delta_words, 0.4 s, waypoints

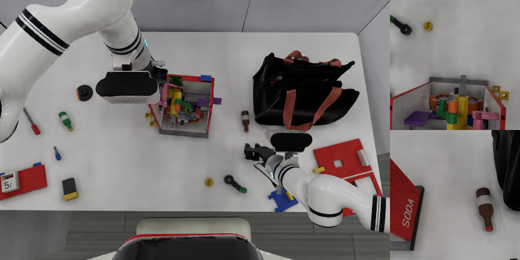R 166 821 162, -23 84 49, 97 24 5, 25. L -99 604 262, 8 100 2, -100 8 4, 17. Camera 866, 0 97 25, 100 0 0

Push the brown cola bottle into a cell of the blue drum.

R left 13 down 7 away 52 tipnear 11 tipright 20 open 1 L tipaway 0 open 1
